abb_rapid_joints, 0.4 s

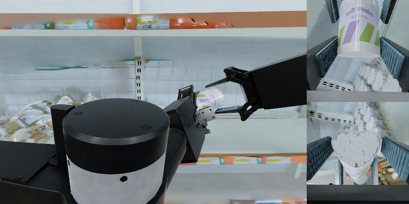R joints 48 14 -111 120 62 85, 497 -176 202, 66 63 -41, -21 -37 -91, 70. L joints -55 89 -97 126 -66 150, 484 -130 187, 89 -46 -2, -21 -37 -91, 58. Torso joints 54. Base. Camera 93 0 318, 95 -1 -30, -1 -100 0
T_ROB_R: MoveAbsJ [47.5,13.9,-110.5,119.5,61.5,84.7], vmax, fine, tool0;
T_ROB_R: g_MoveTo 70.2;
T_ROB_L: MoveAbsJ [-54.9,89.0,-96.9,126.1,-66.2,150.3], vmax, fine, tool0;
T_ROB_L: g_MoveTo 57.8;
Set_torso [54.1];
Set_base [0.0,0.0,0.0];

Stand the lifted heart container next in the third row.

T_ROB_R: MoveAbsJ [47.5,14.0,-110.5,119.5,61.5,84.7], vmax, fine, tool0;
T_ROB_R: g_MoveTo 64.9;
T_ROB_L: g_MoveTo 52.9;
